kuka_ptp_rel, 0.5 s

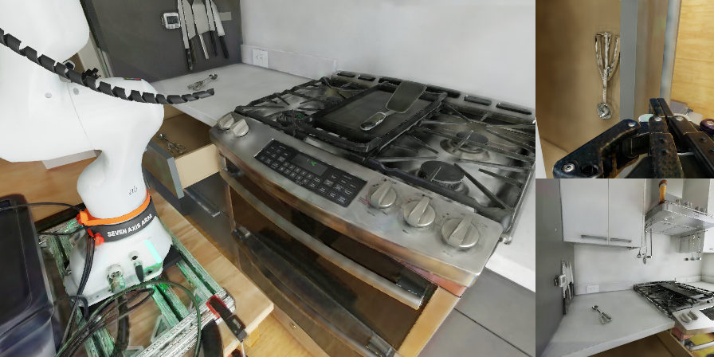R joints 78 5 9 -137 -51 132 34, 128 488 5, 55 1 -84, -84 -2 -55, 2. Camera -56 -513 371, 55 60 -59, 73 -69 -2

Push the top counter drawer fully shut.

PTP_REL {A1 6.25, A2 17.26, A3 -0.40, A4 5.68, A5 -13.92, A6 -7.75, A7 19.76}
GRIP(0.0)
